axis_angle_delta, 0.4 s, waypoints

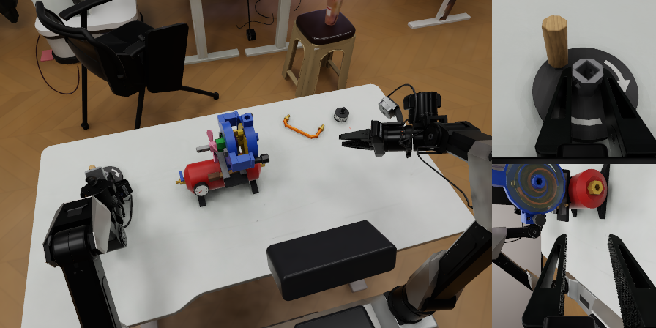R 359 -262 187, 50 78 -38, 4 -46 -89, 34. L 535 361 20, 95 15 -26, 15 -99 0, 22. Camera -51 109 805, 55 -16 -82, -27 -96 0

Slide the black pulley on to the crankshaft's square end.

right position: 0.0 0.0 0.0; gripper: 3.4
left position: 0.0 -0.3 2.4; rotation: -0.99 0.11 0.00 1.4; gripper: 0.0
